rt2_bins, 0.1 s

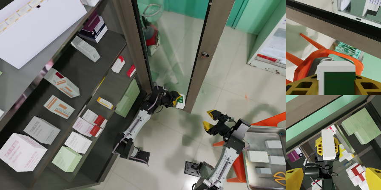R 284 -181 288, 57 75 -34, -55 4 -83, 74. L 385 -5 259, 46 -78 -43, 46 -20 86, 30. Camera -14 -2 1273, 34 20 -92, 23 -97 -13

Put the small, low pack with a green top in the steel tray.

0 131 135 129 130 127 132 52 126 120 132 123 129 127 255
